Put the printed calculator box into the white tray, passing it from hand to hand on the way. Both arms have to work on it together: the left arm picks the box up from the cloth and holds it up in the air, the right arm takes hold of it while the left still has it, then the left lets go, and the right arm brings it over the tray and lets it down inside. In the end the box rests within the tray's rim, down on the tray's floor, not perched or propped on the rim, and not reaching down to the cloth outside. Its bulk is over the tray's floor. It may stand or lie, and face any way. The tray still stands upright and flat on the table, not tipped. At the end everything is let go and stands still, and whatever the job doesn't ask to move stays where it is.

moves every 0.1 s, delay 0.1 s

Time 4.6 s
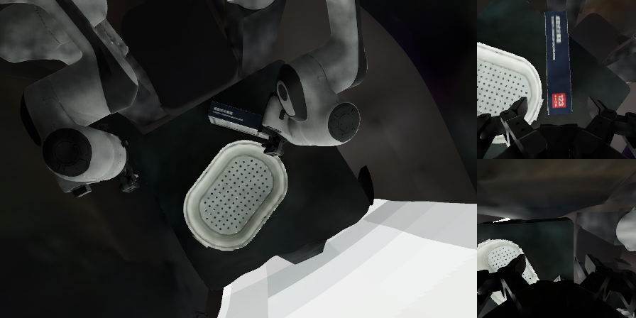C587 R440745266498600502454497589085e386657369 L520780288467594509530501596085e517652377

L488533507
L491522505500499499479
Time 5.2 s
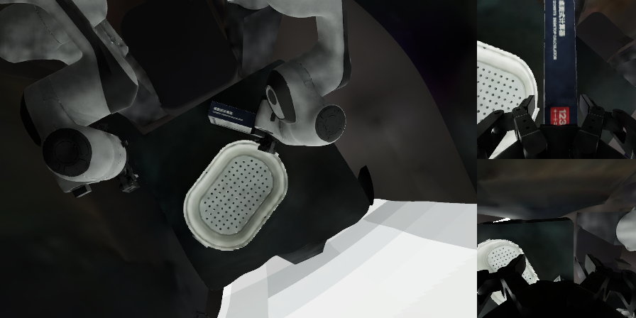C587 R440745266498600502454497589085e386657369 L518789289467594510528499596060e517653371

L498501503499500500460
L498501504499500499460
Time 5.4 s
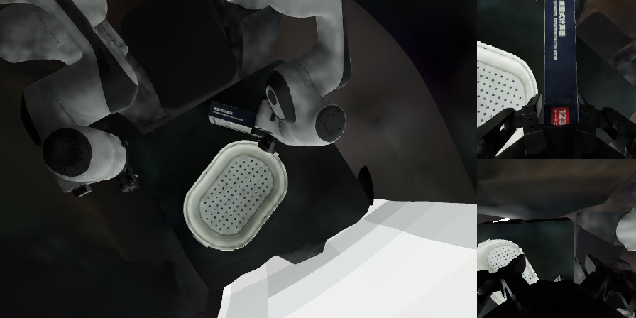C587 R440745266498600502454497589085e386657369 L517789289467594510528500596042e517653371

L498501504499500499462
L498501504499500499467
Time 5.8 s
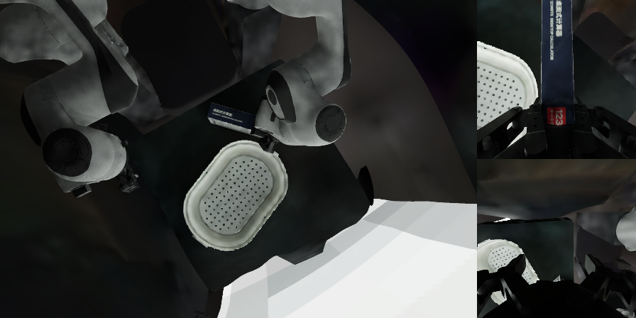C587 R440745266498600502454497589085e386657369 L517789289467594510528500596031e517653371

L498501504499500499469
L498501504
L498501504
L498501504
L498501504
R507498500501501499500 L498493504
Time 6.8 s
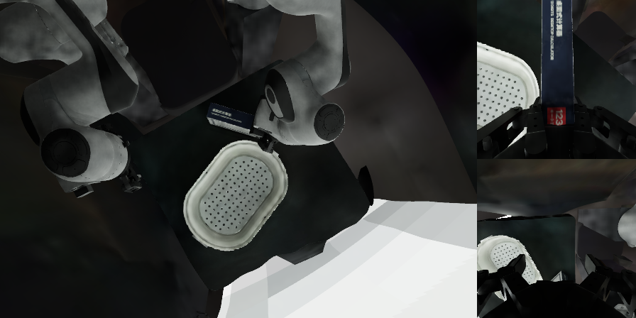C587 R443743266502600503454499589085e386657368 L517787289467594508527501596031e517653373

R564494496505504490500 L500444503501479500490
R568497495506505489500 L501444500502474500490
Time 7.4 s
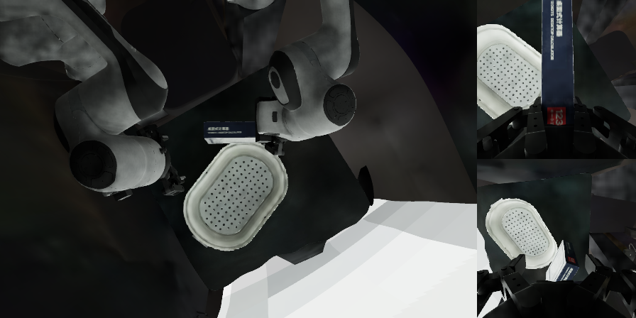C587 R470740266520598508459501591085e390653357 L517769284466594496494502600031e515650387

R555519496506505491500 L493478478501474501490
R541520497505504493500 L496486479501479501490
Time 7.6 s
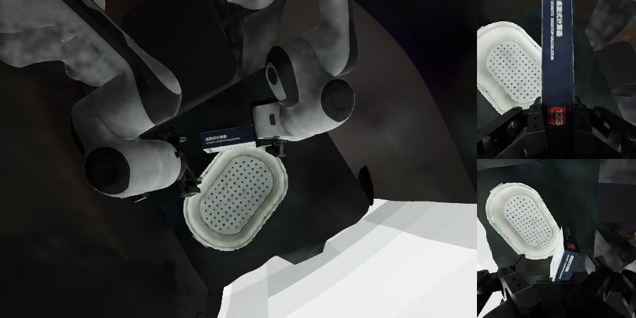C587 R481743266527596510461501592085e393651351 L515764281467594491478501598031e515650389

R529520498503503495500 L498490482501483500490
R518514498502502497500 L500493487501489500490
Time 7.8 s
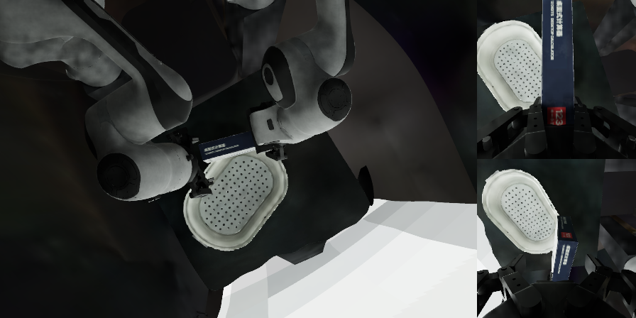C587 R484745266529595512463500593085e395650349 L514764279467594489472501596031e514650389

R511508499 L501494491501493500490
R508503500 L502495493501495501490
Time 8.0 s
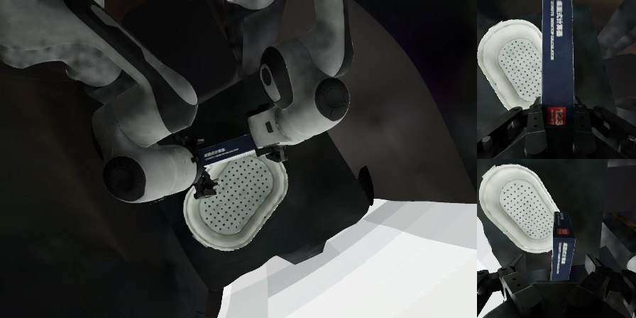C587 R486747265530594512464500593085e396650347 L514763277468594488468501595031e514650389

R507501500 L502495494501496501490
R506501500 L502495494501497501490
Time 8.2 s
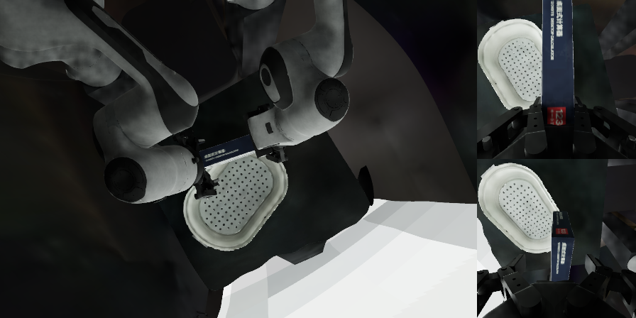C587 R486747265531594512464499593085e397650346 L514763277468594488467501594031e514650389

R506501500 L502494494501497500490
R506502500 L501494495
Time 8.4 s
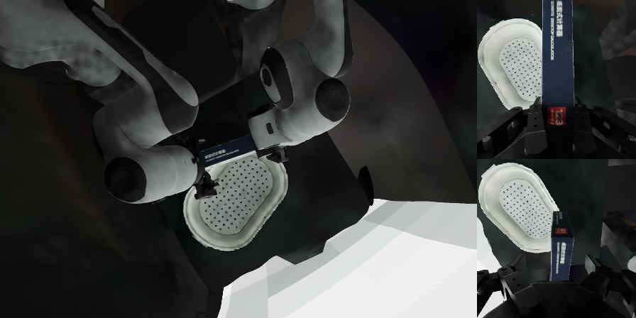C587 R486747265531594512464499593085e397650346 L514763277468594488466501594031e514650388

R506502500 L501494495
R506502500 L501494495
R506502500 L502494495
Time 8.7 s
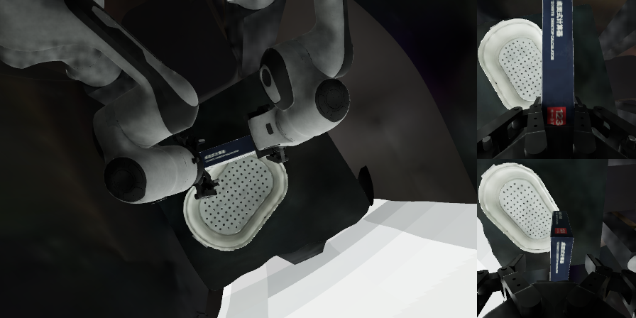C587 R486747265531594512464500593085e397650346 L514763277468594488466501594031e514650388

R506502500 L502494495
R505502500 L502494496
R504502500 L502495496
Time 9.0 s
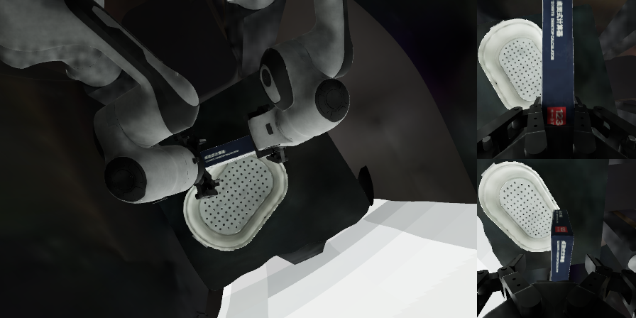C587 R487747265531594512464500593085e397650346 L514763277468594488466501594031e514650388

R502501500 L501495497
L501496497
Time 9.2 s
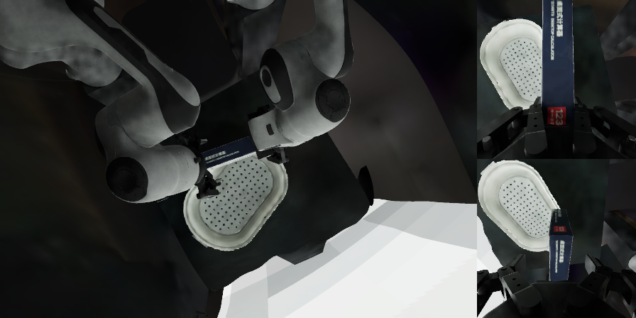C587 R488747265532594512464500593085e397650346 L514763276468594487465501594031e514650388

L501497498
L501497498
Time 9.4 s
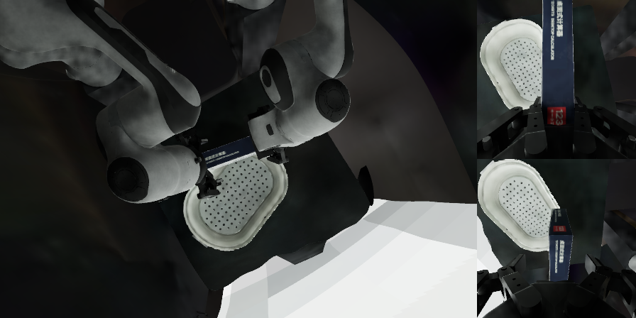C587 R488747265532594513464500593085e397650346 L514763276468594487465501594031e514650388

L501497498
L501497498
L501496498
L501497498
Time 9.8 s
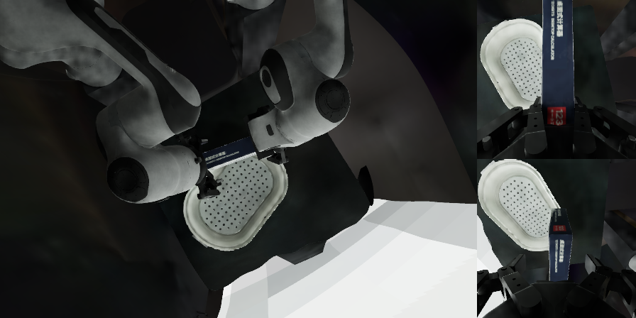C587 R488747265532594512464500593085e397650346 L514763276468594487465501593031e514650388

L501497499
hold
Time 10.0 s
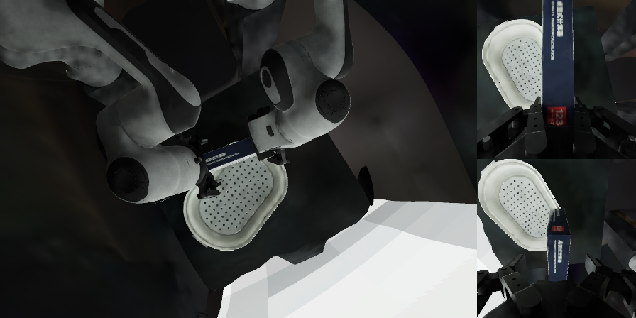C587 R488747265532594512464500593085e397650346 L514762276468594487464501593031e514650388

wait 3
R501510501
R503519503 L500499502
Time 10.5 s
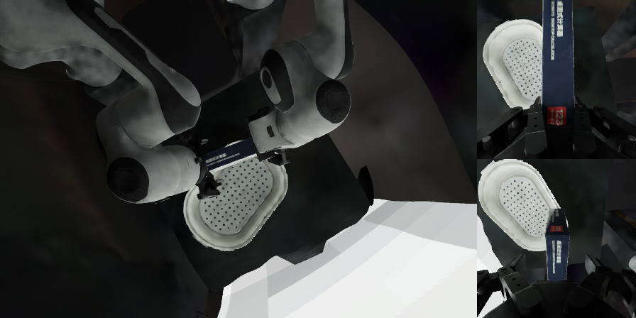C587 R488747265532594513464500593085e397650346 L515762275468594487464501593031e514650388

R507531504
R509541506499500500500
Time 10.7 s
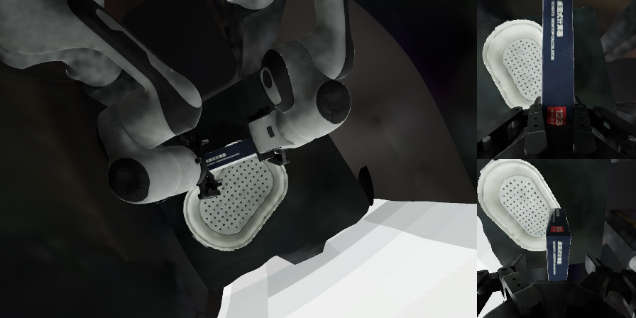C587 R489749265532594513464500593085e398650345 L514762275468594487464500593031e514650388

R509541507
R508536506
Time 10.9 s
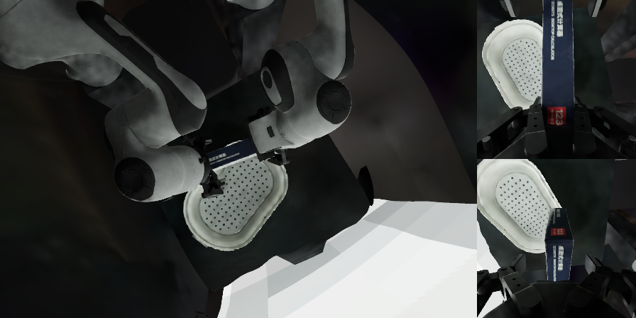C587 R490754266532594512464500593085e400650343 L514762276468594487464500593031e514650388

R505525505499500500479
R503516503499500500479
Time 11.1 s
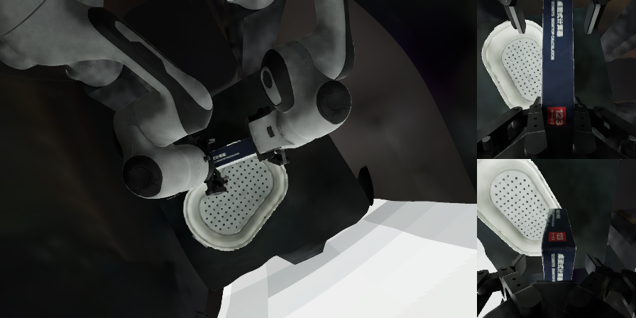C587 R492761267532594513464500593081e402649340 L514762276468594488464500593031e514650388

R501508502499500500460
R499504502499500500460
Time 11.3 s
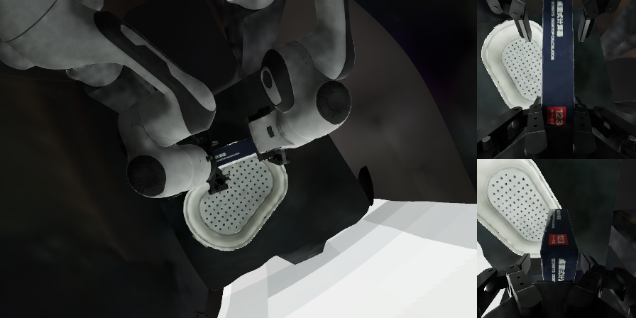C587 R492762267532594513464500593068e403649339 L514762276468594488464500593031e514650388

R499502502499500500460
R499502502499500500460
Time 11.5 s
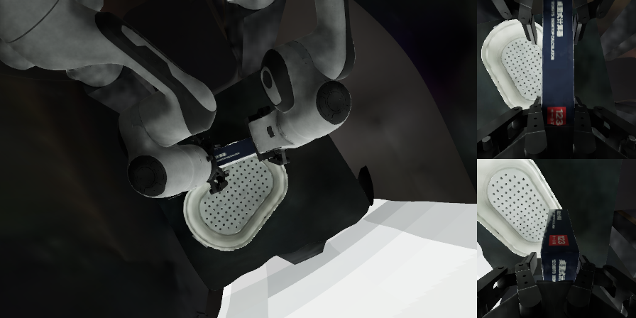C587 R492762267532594512464500593050e403649339 L515762276468594488464500593031e514650388

R499502502499500500460
R498502500499501500463 L498500501
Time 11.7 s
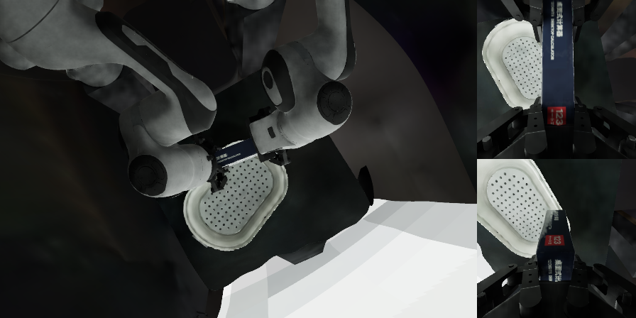C587 R492762267532594513463500593034e403649339 L515762276469594488463500593031e514650388

R498502500499501500469 L497500501
R498502500499501500469 L497500501
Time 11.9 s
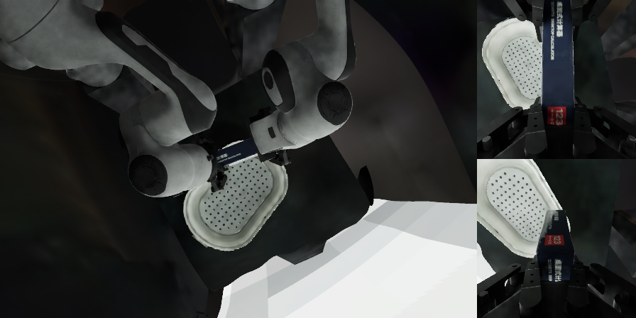C587 R492762267532594513463500593031e403649339 L515762276469594488463500593031e514650387

R498502500499501500469 L497500501
R498502500 L497500501
R498501500 L497500501
L498499501
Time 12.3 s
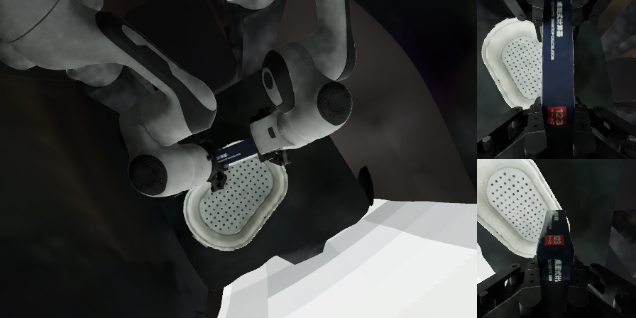C587 R492763267532594513463500593031e403649339 L515762276469594488463499593031e514650387

L498499501
L498499501
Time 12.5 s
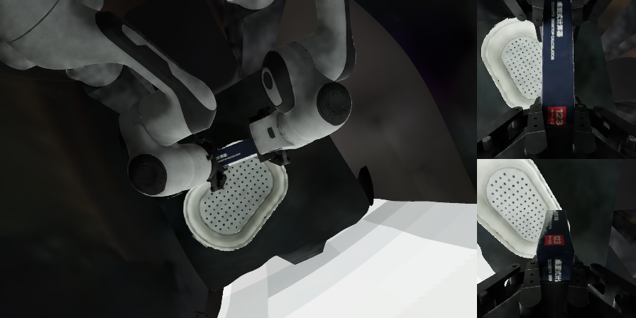C587 R492763267532594512464500593031e403649339 L515762276469594488463499593031e514650387

L498499501
L498499501499501501540
L499498501499501501540
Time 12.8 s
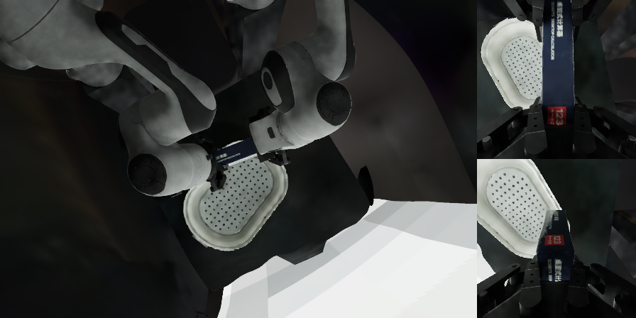C587 R492763267532594512464500593031e403649339 L515762276469594488463499593031e514650387

L499497501499501501540
L500495502499500501540
